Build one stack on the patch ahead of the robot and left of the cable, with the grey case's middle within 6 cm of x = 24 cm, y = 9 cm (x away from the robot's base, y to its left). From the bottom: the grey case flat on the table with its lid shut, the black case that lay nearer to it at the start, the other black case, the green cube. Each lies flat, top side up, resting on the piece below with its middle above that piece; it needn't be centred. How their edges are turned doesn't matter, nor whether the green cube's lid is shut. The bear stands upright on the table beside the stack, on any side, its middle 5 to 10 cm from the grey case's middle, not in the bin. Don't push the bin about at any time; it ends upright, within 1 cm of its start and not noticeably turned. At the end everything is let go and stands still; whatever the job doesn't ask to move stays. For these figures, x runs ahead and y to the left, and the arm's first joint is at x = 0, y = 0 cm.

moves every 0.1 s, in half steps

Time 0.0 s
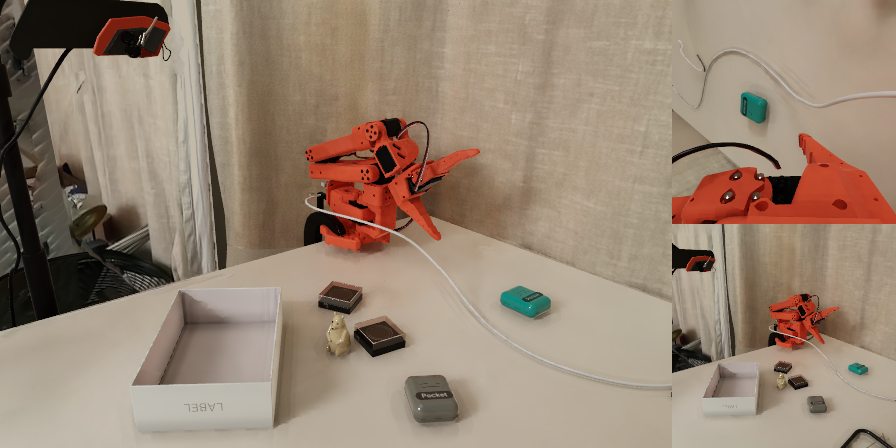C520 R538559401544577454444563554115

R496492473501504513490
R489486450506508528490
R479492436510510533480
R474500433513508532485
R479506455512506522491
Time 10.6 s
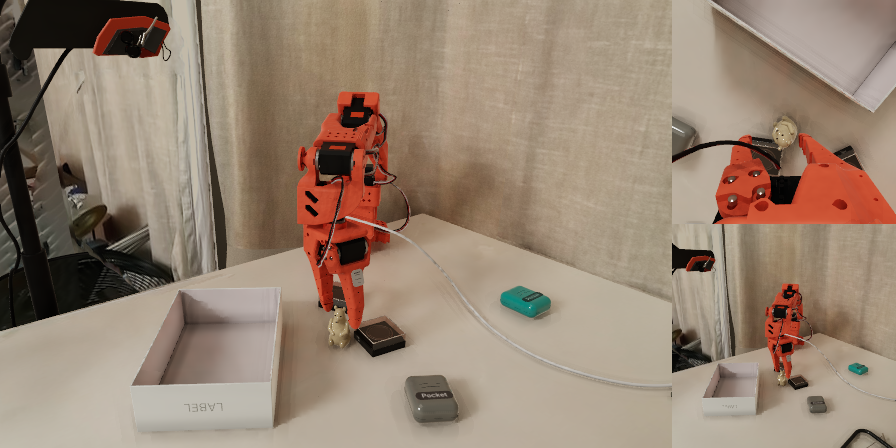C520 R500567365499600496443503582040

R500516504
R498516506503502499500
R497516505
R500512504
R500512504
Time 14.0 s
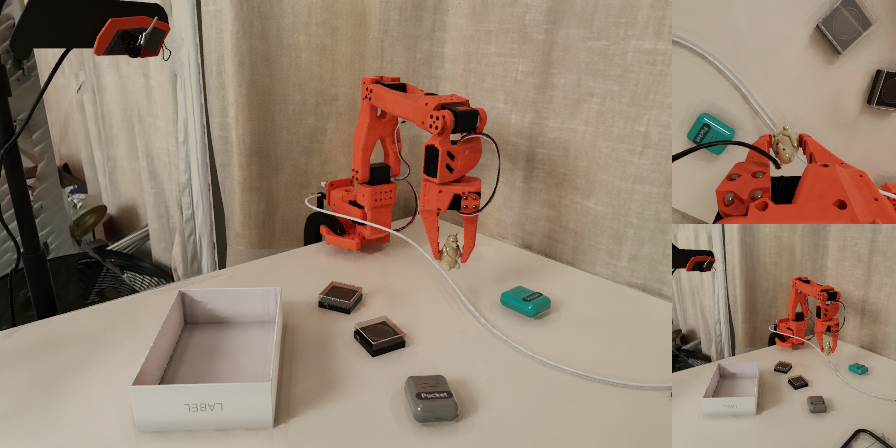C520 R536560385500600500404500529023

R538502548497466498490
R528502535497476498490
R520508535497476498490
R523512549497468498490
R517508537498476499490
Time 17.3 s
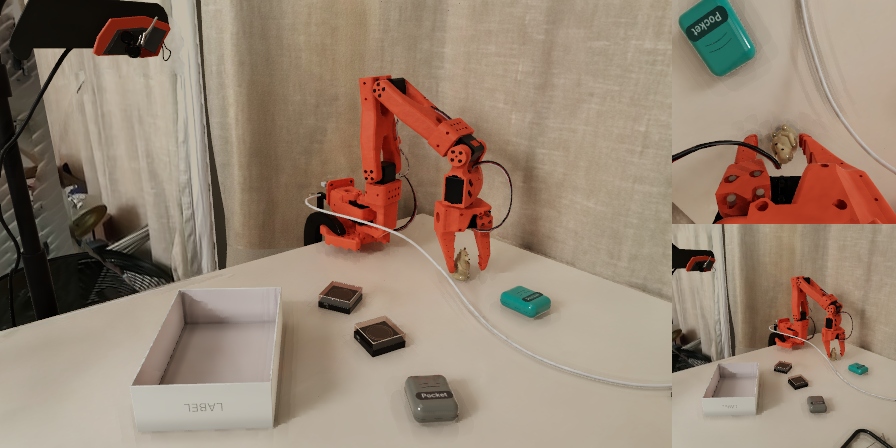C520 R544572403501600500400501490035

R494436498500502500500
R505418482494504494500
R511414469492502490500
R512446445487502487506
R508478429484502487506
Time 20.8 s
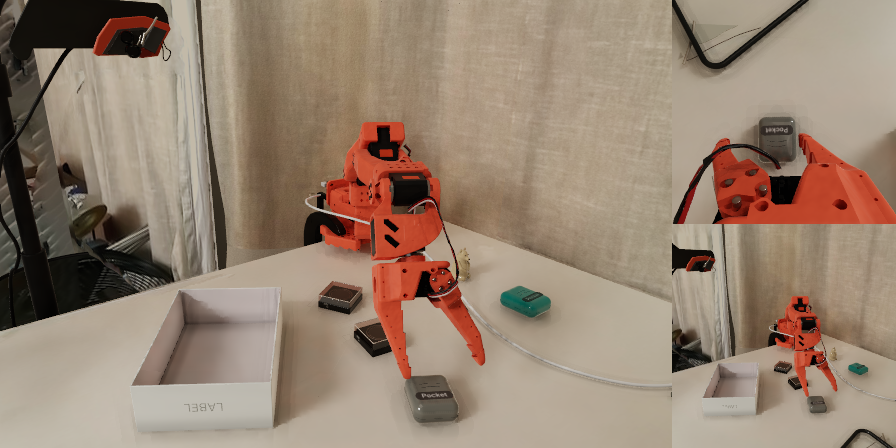C520 R519567340503587451400501495057

R492504497
R494502498
R494502498
R496502500
R496500500
R494498498
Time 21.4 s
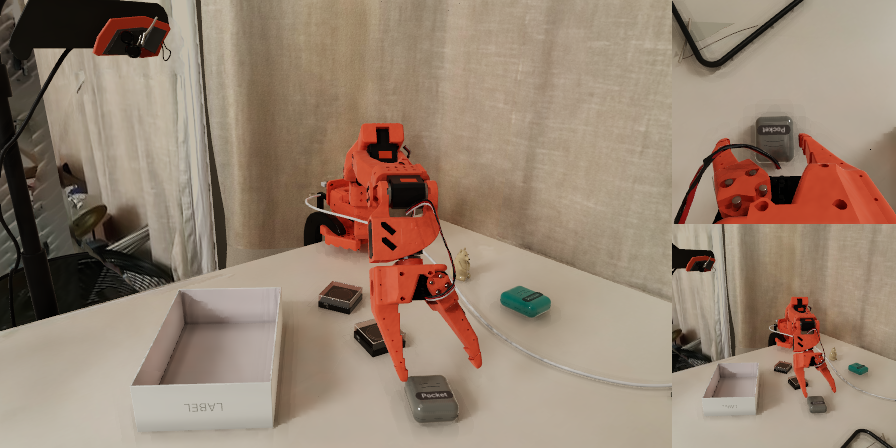C520 R518568340503587451400501495057

R497498498
hold
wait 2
R501506498
R503512499
R503514499
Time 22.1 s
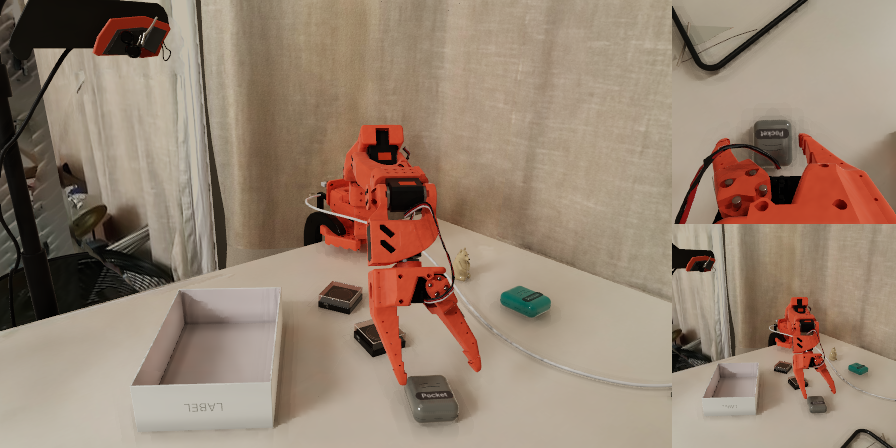C520 R518568339503586449400500495057

R503514502504498500500
R502516504
R501516503
R502516504
R502516504
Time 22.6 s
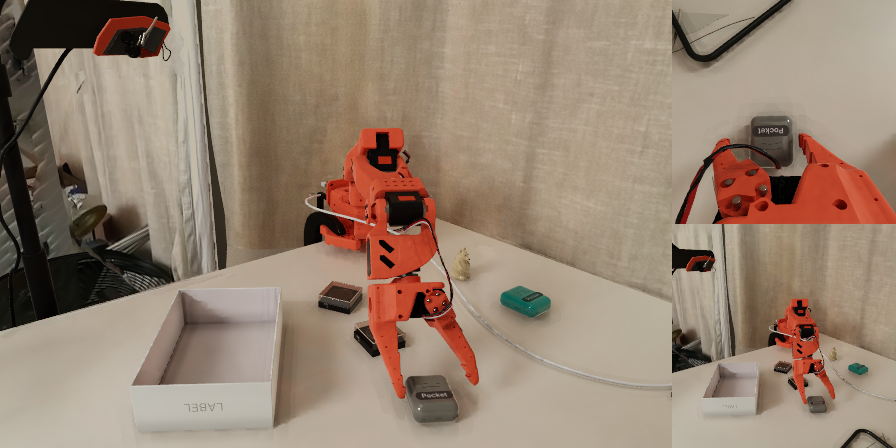C520 R518572339503587450400500495057

R502514504
R502514504
R503514502
R503508502500500500468
R501506503500500500468
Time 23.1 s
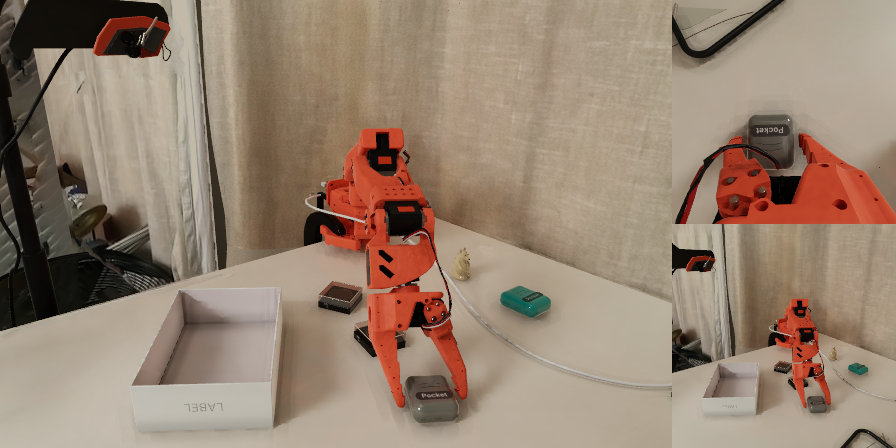C520 R518574339503586450400500495043

R501504503503500499478
R502504504503500499487
R502500501500500500487
R502502501500500500487
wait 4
R509472504500496500490
R520446510500494500490
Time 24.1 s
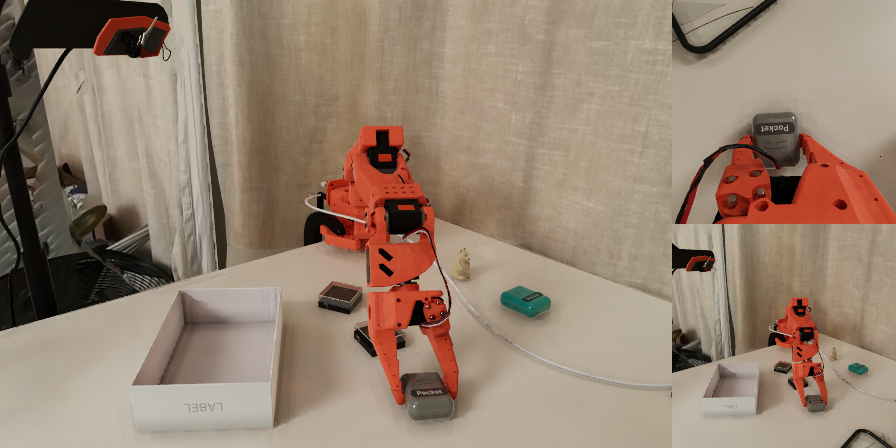C520 R518572340503587451400500494039

R538444515497488501490
R559460524497480501490
R561472528500478500490
R559478531497478501490
R561486535496478500490
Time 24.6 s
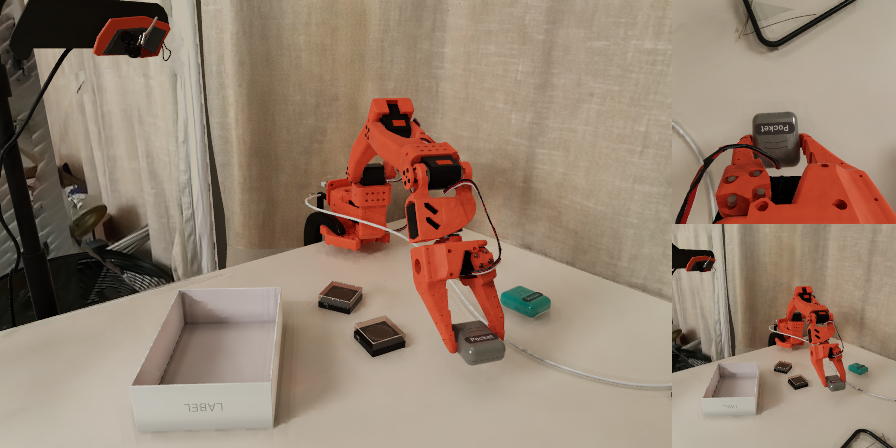C520 R532565348511588454403500477039

R559490538498476499490
R558488540496476500490
R555490543497476498490
R553494546498476499490
R549492549497476498490
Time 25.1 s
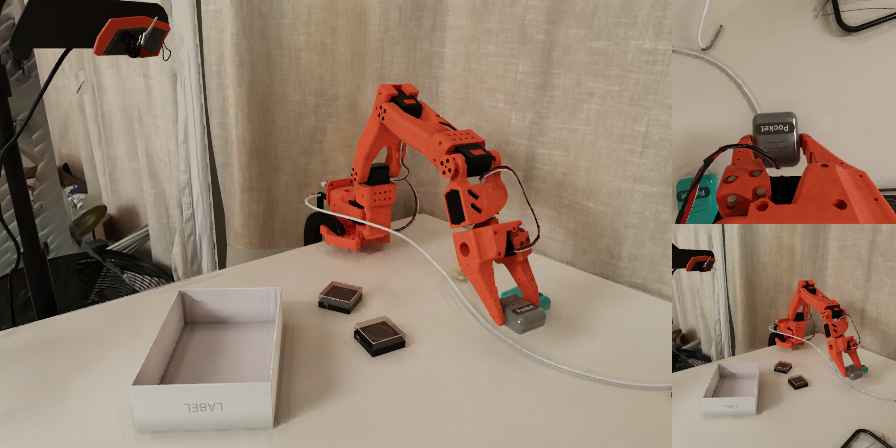C520 R546565360521588458410500456039

R550490552497474498490
R545490548497476498490
R540492552497474498490
R538492558497472498490
R535492553497476498490
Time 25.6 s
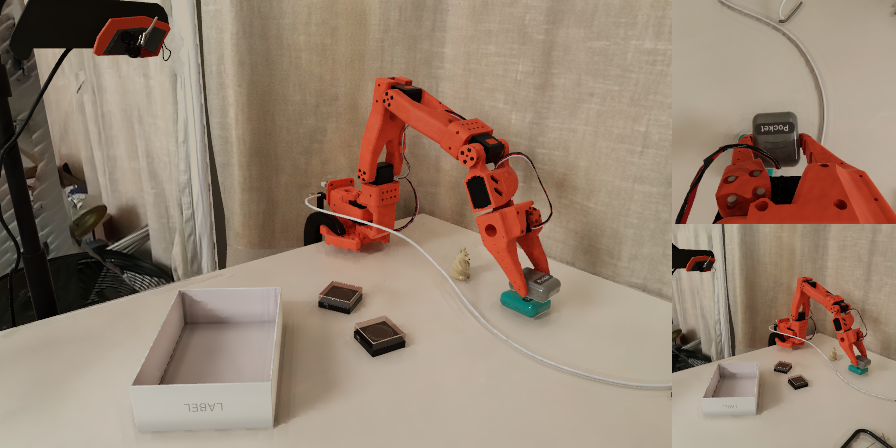C520 R557565375530588464422500437039

R531492556497476498490
R527494561497474498490
R525494554498476496490
R518500552498476496490
R516506553498476496490
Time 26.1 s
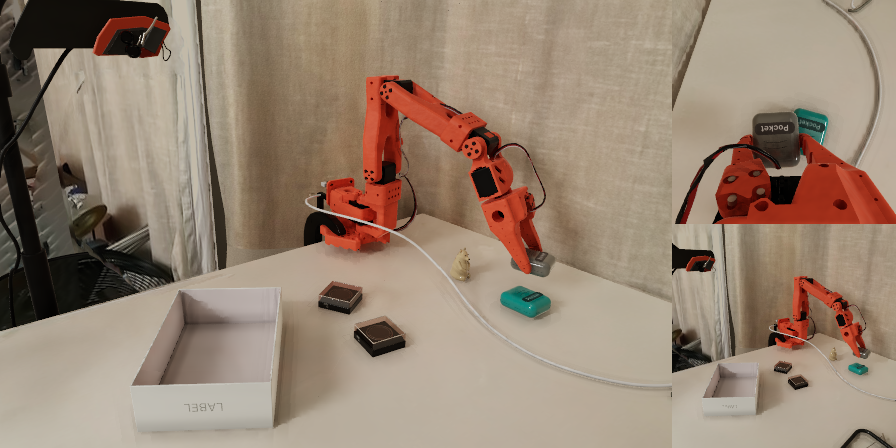C520 R562565390537588471438500422039

R510504535499484497490
R508506524498488496490
R507512526498488496490
R504510519499492497490
R505508510498494496490
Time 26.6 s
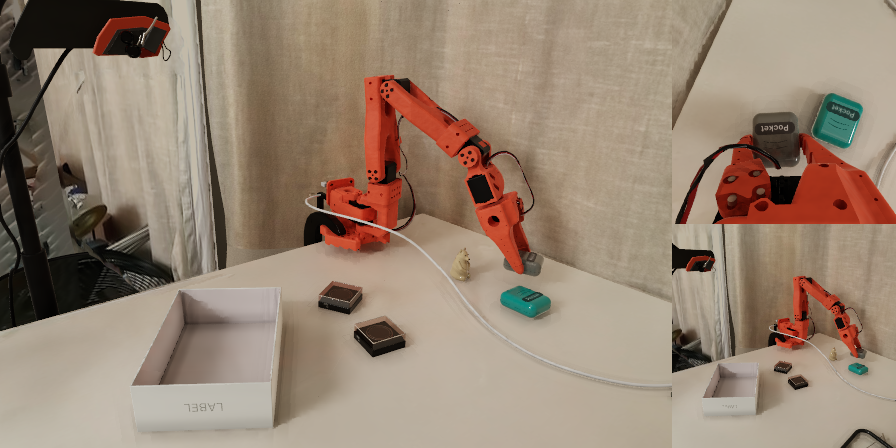C520 R563569397540588474446500416039

R505512508498496496490
R503510507
R504510505
R502514504500498500490
R502512504
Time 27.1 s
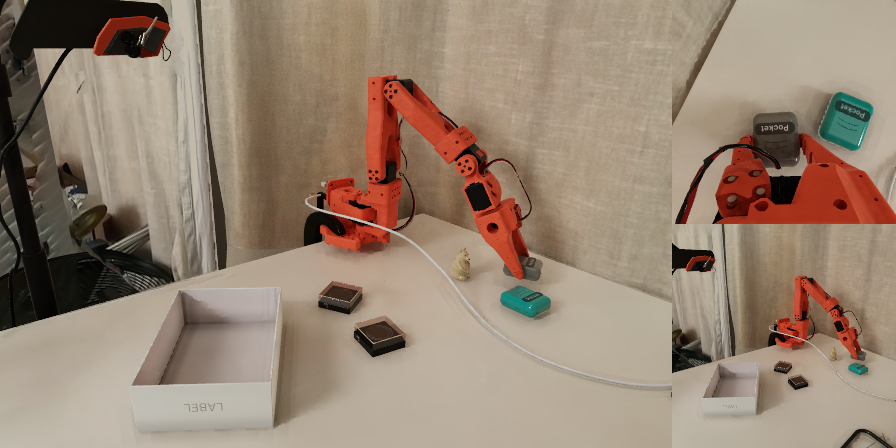C520 R563572398542587474447500415039

R503512502
R503512499
R502510501
R502504501
hold
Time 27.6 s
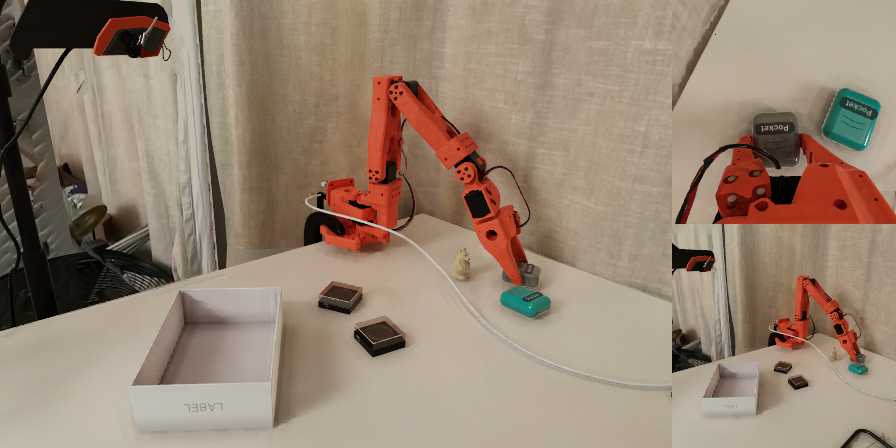C520 R563574398542587474447500415039

hold
hold
hold
R503500499498498499514
R503500499498498499514
R502500501500500500511
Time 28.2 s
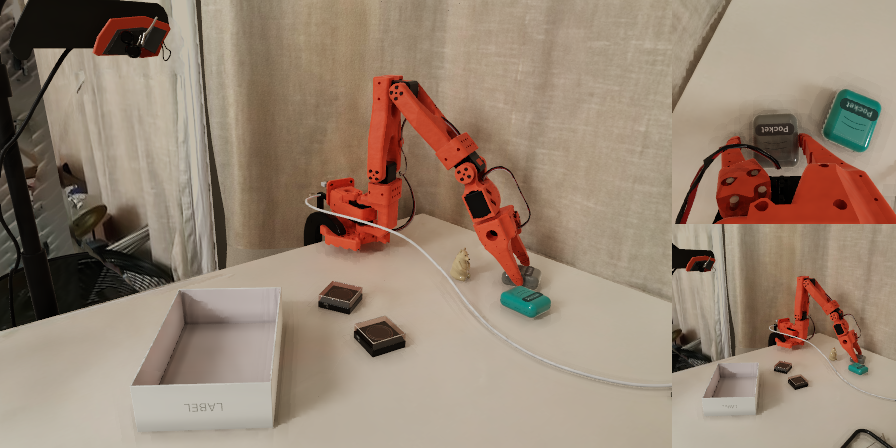C520 R563574398542587474448500415050

hold
hold
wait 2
R498476496
R497454493500504500500
R491434473499510502500
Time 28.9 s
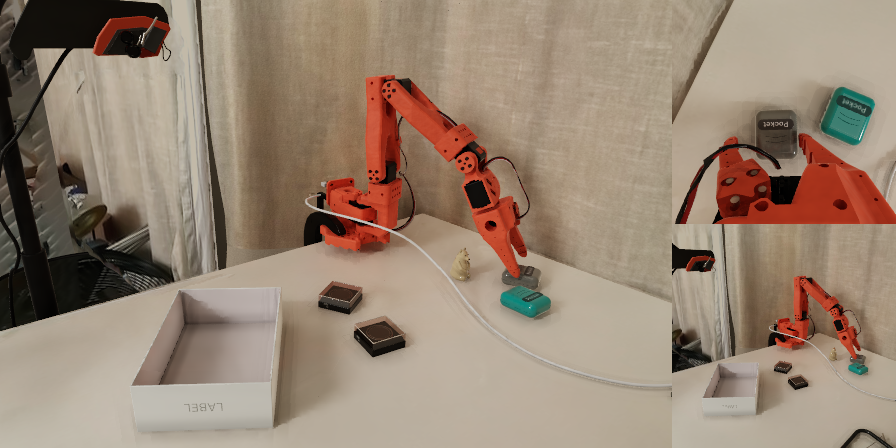C520 R562570398539589476447500415051

R483426453498514506500
R470450440499518509500
R462478437501520513500
R458492439504520512500
R473496464503512507500
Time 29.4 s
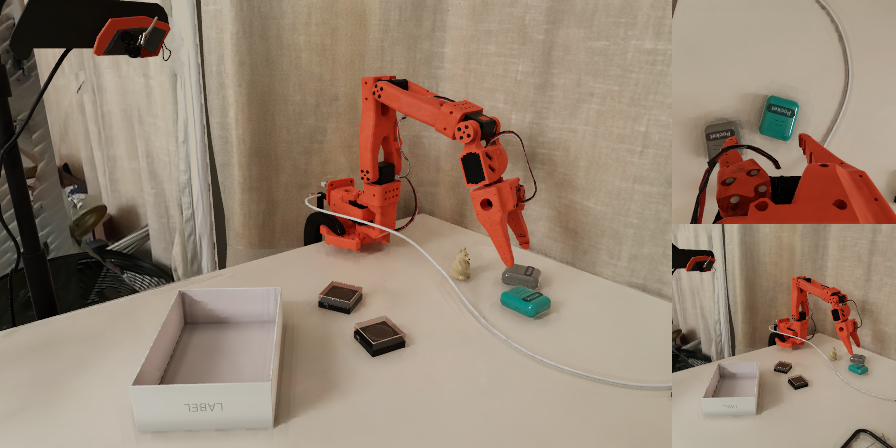C520 R554561385526592472435496424051

R467500467505512508500
R453504458508516513500
R444504450508520513500
R464500467506512506500
R461500472506514506500
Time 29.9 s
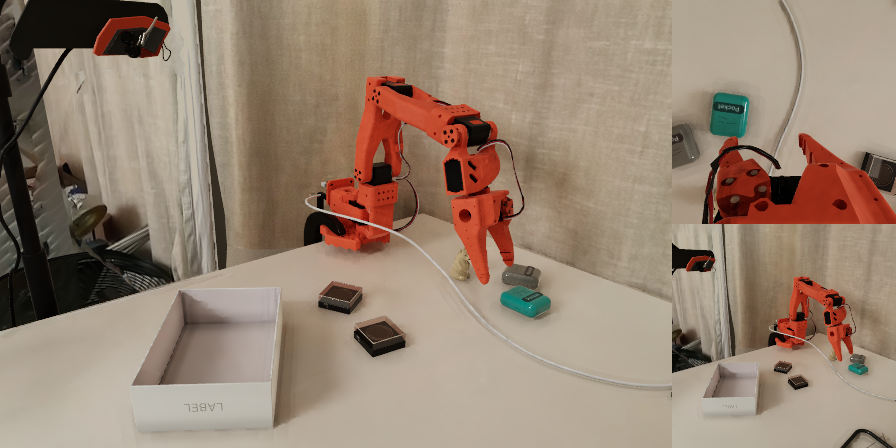C520 R544562376514596476426494433051

R445504467511516509500
R435504460511518509500
R458502473507512504500
R456502479507514504500
R439502477513516506500
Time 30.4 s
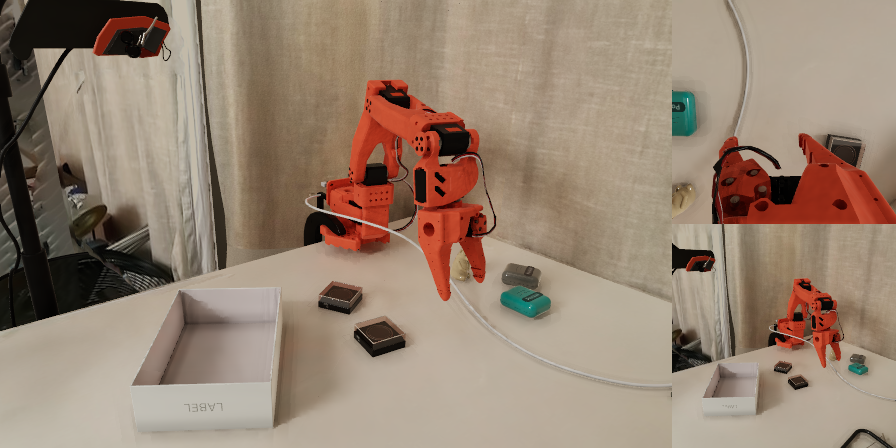C520 R530564368505599484418495443051

R431502474513518506500
R439504480509514504500
R445504486511514502500
R462502492506510502500
R468504494504508500500
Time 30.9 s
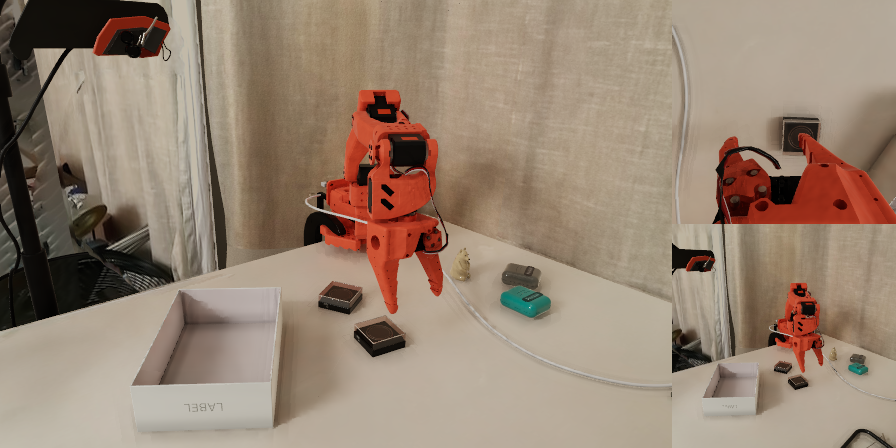C520 R517565365501600492412497452051

R467506495504508500500
R474504495503506499500
R481502497503504499500
R479504499503504499500
R481504500503504499500
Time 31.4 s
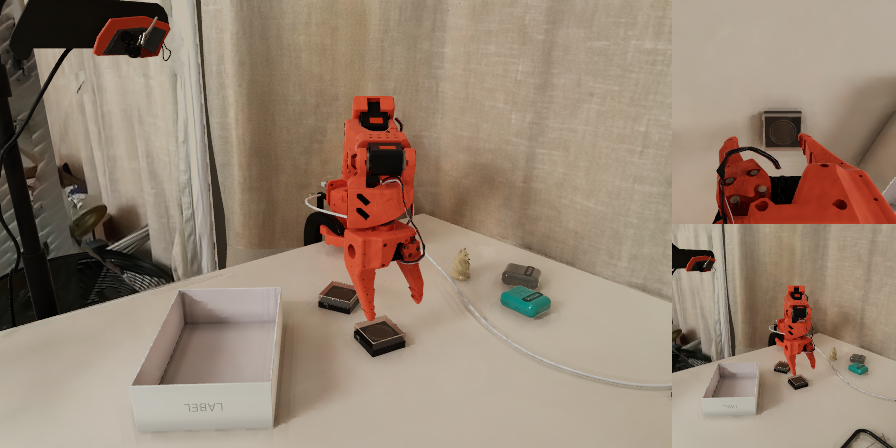C520 R512567364500600496410498455051

R488502500
R489504498500504500500
R487506499
R486508500502504501500
R488508500
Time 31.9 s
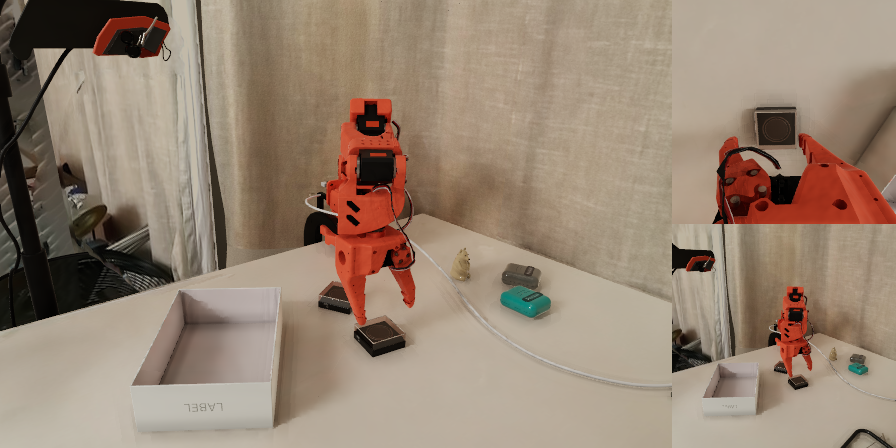C520 R510568365500600499410500457051

R491504499
R494498498
R495498497
R495498497
R494498498
R496498500
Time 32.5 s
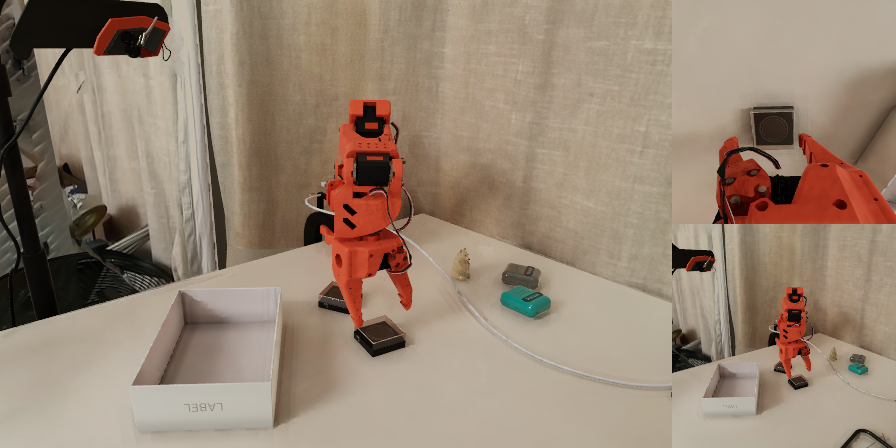C520 R509569364500600499409500458051

hold
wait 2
R501506498
R501512498
R500510500
R502514504
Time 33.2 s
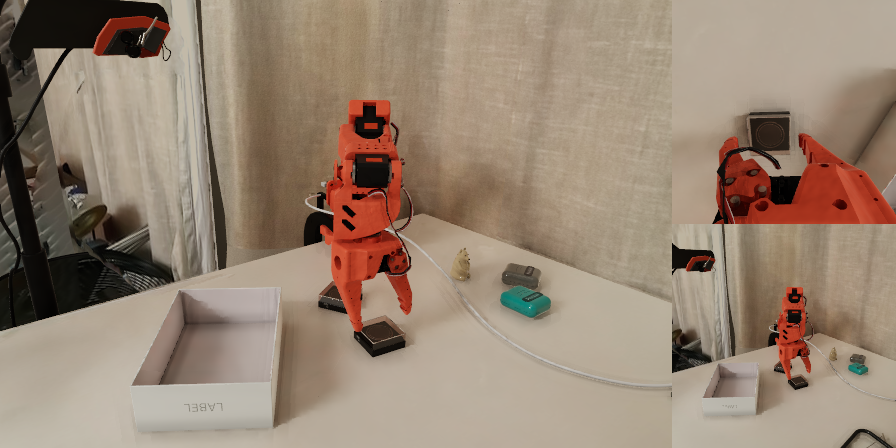C520 R509570363500600496409498458051

R503516507
R502518508
R502518508
R501516506
R501516503
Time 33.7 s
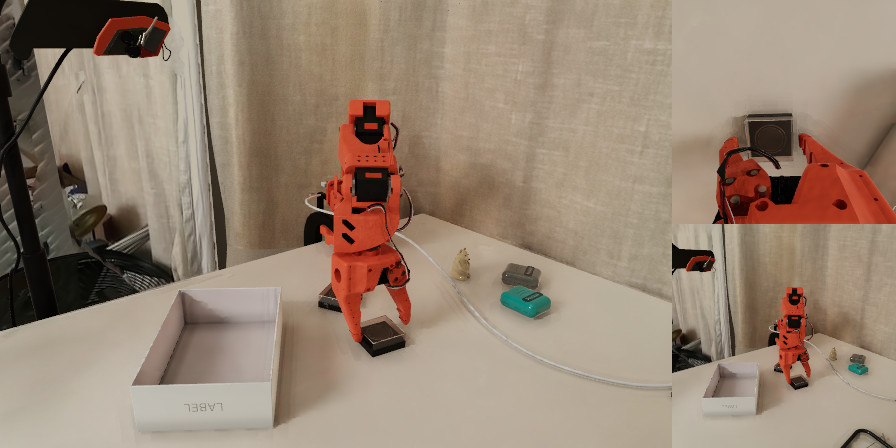C520 R509573364500600496409498458051

R501514503
R501510506504498500475
R501504506503498499475
R501504503503500499483
R502504504503500499486
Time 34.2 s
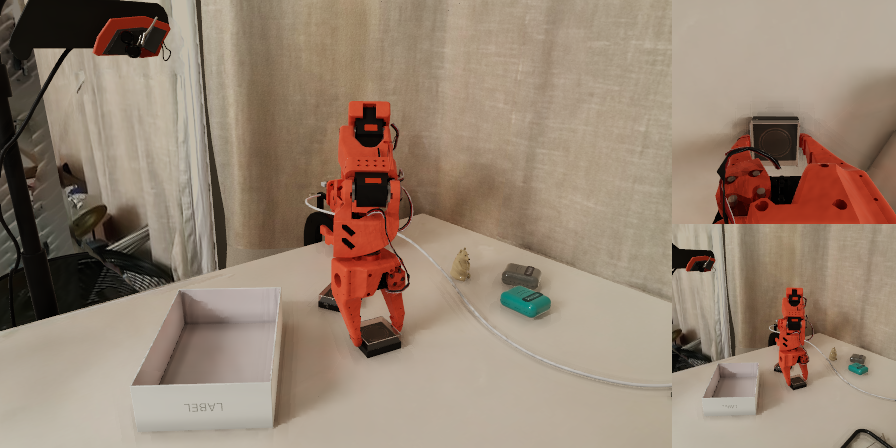C520 R509574364500600496410498457041

R502504504503500499486
R501504503503500499486
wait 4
R518476502500492500490
R534450503500486500490
R554452502497476501490
R564460496491470499490
R557474501494474498490
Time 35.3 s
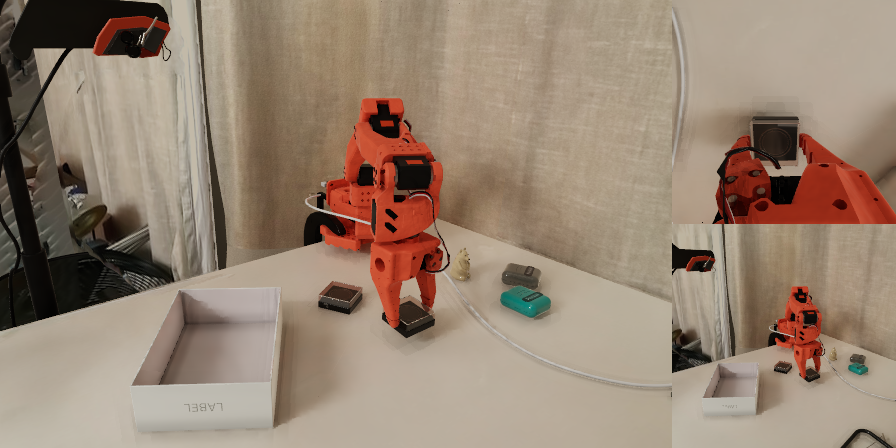C520 R520570367500600502418501443041

R556476503491474499490
R564480511492470497490
R555482512494474498490
R552484515496476500490
R560484522496472500490
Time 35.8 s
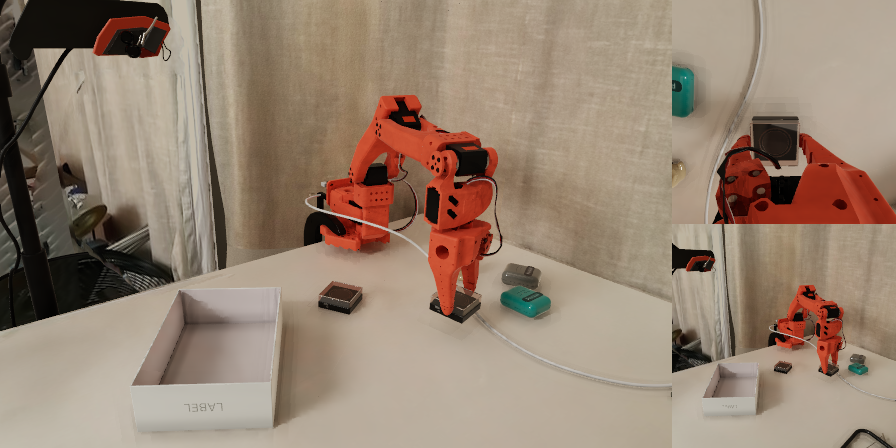C520 R535567370500600500434500425041

R552486519494474498490
R548484522495474497490
R555486533497470498490
R546486528495474497490
R543486530497476498490
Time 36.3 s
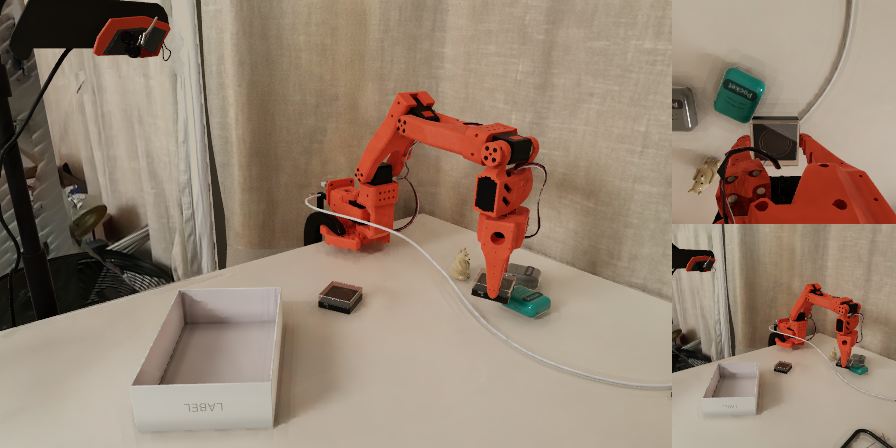C520 R547566378500600500454500411041

R552484538497470498490
R545484534495474497490
R536486536495476497490
R541488543496472495490
R534490536498476496490
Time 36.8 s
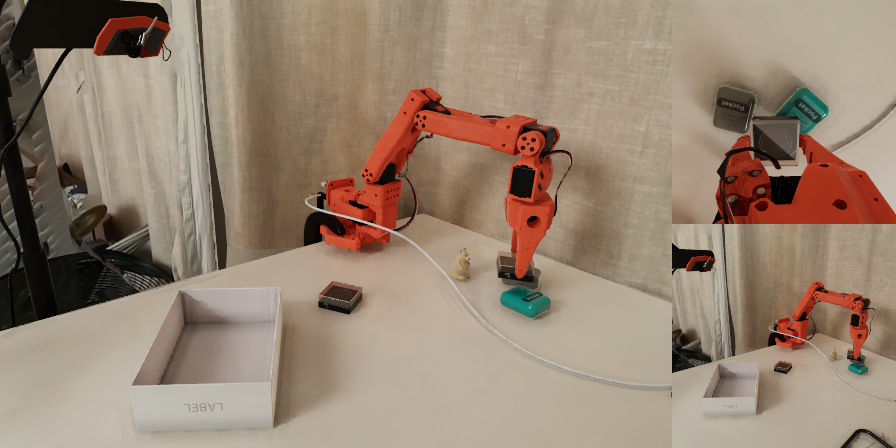C520 R557566389499600501477501403041

R525492528498482496490
R524494530496482495490
R520494525496486495490
R515494517496490495490
R514496516496490495490
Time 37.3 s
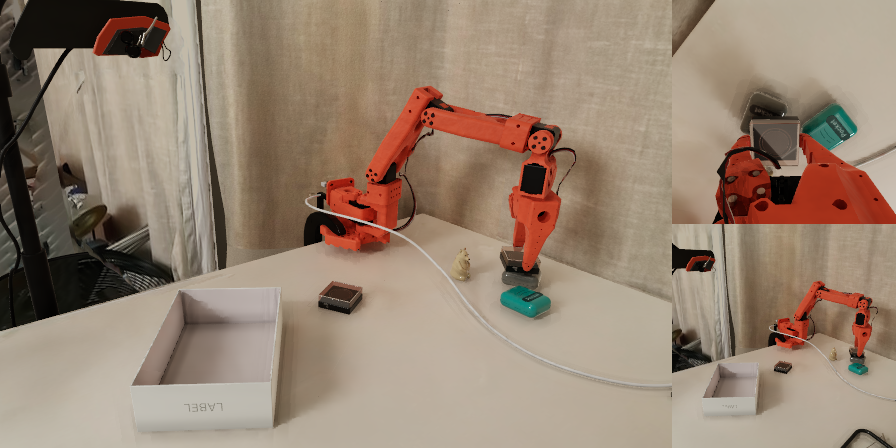C520 R561567396499600501490501401041

R512496515496490495490
R511496509496494495490
R509498508498494496490
R508498505498496496490
R507502504
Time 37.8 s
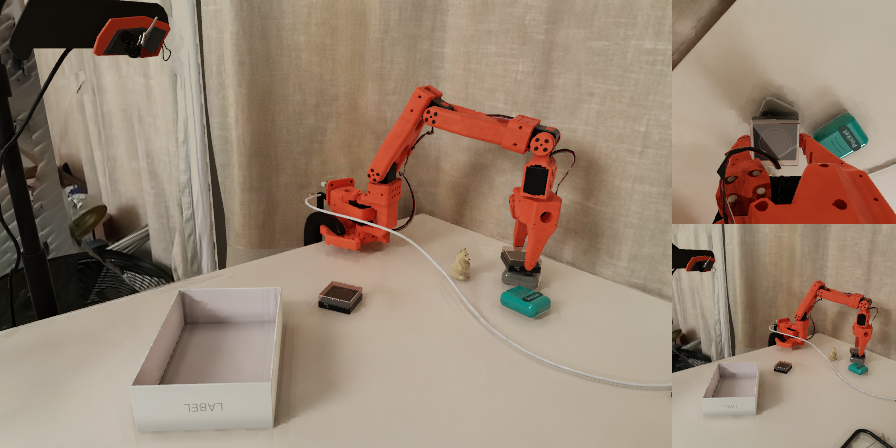C520 R563568398500600500494500400041

R504506500
R504506500
hold
hold
R503496499
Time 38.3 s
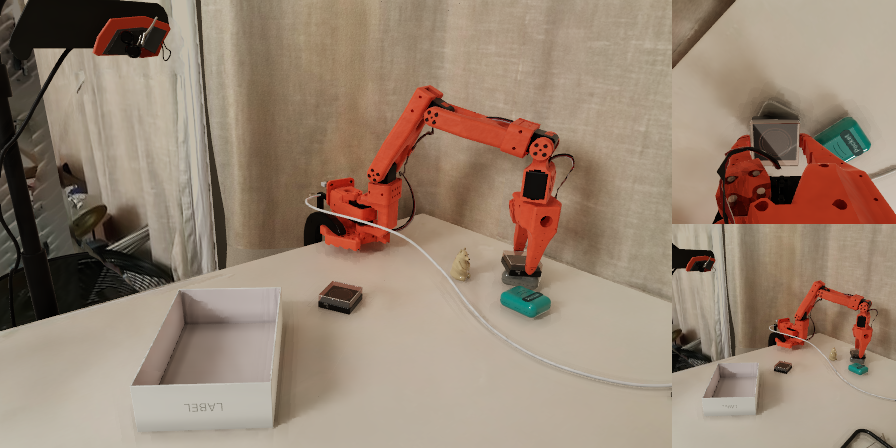C520 R563569398501600500494500400041

R503496499
R502496501
hold
hold
hold
hold
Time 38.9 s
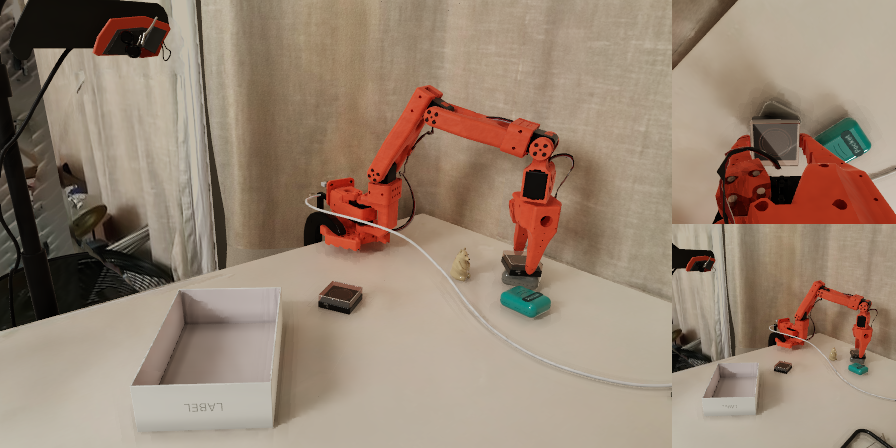C520 R563569398501600500495500400041

R500500500500500500514
R501498498498500499514
R500498500498500499511
hold
hold
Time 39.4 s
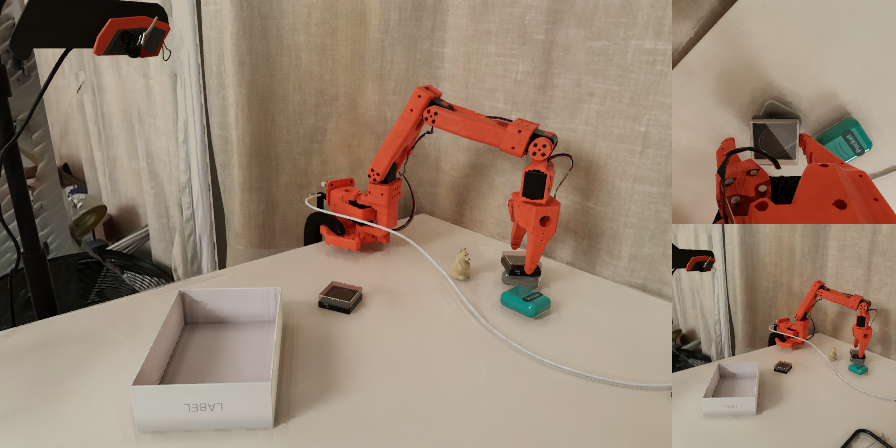C520 R563569398501600500495500400053

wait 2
R500482496
R501464491500502500500
R488462478498518499500
R473470468498530499500
R460484462500538500500
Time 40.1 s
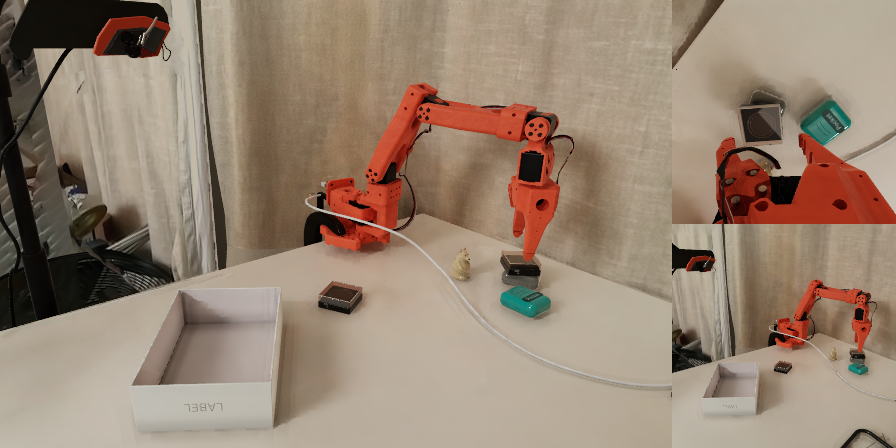C520 R560562394502600499483499401053

R455494463500540500500
R452498467500542500500
R451500468502542501500
R452502471500542500500
R451504476500540500500
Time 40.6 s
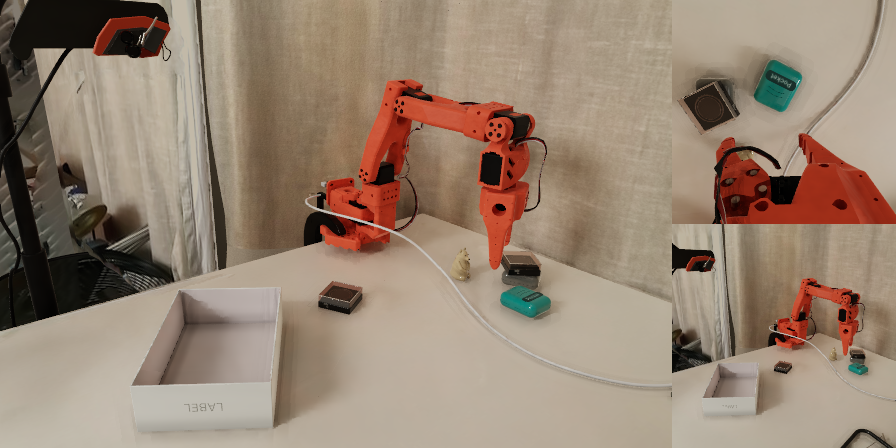C520 R548562386501600499449500414053

R449504479500540500500
R448502481500542500500
R449502483502542501500
R449504486502542501500
R449504491500540500500
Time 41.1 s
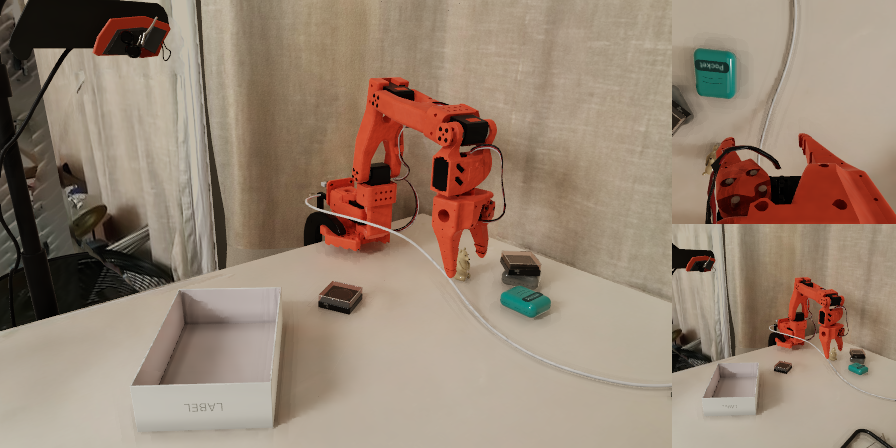C520 R535563381501600499422500438053

R448504492500540500500
R448504495500542500500
R452504497500542500500
R452502500500540500500
R450502503500540500500
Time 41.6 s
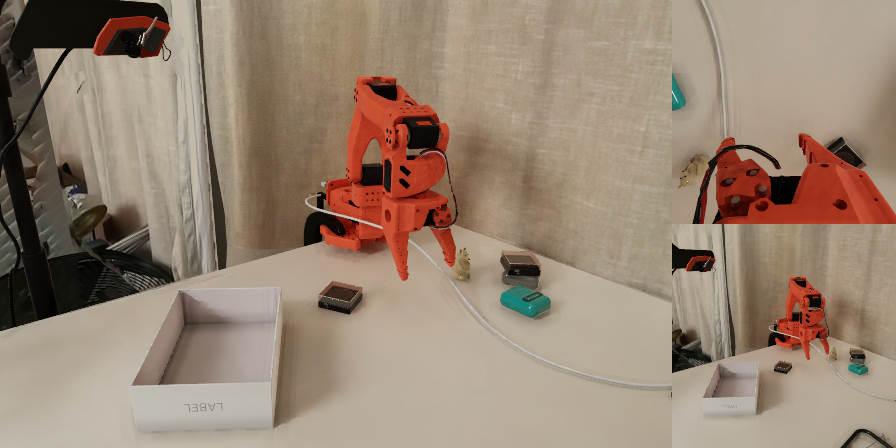C520 R522563380501600498405500469053

R451502506500540500500
R452504507502542501500
R454504508500542500500
R455504511500542500500
R457504515500542500500
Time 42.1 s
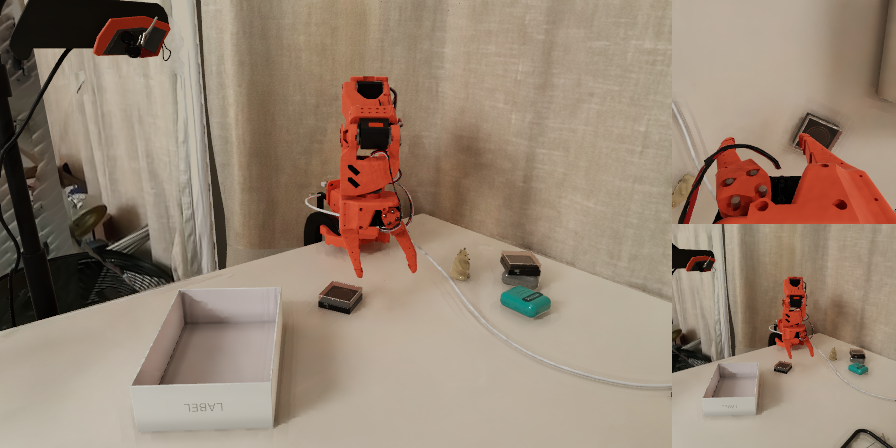C520 R510564382500600498400500506053

R458504518500540500500
R474504511500524500500
R479506510500522500500
R477506514503526499500
R481504511503520499500
